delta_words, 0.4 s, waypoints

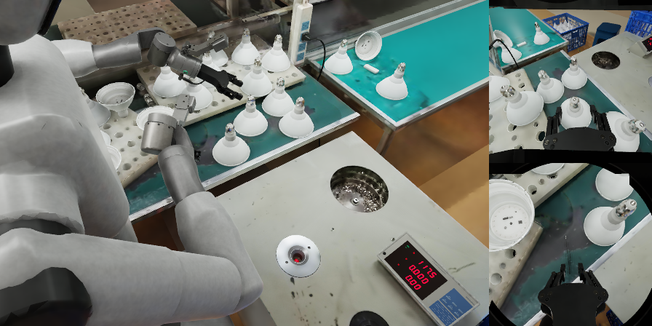R -159 673 583, 6 86 50, 99 1 -14, 27. L -19 604 805, 85 52 -1, 0 -1 -100, 59. Camera 811, 0 77 64, 100 0 0

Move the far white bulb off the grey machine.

R right 2 up 10 near 1 tipaway 0 open 1 L left 6 up 7 tipaway 0 open 1
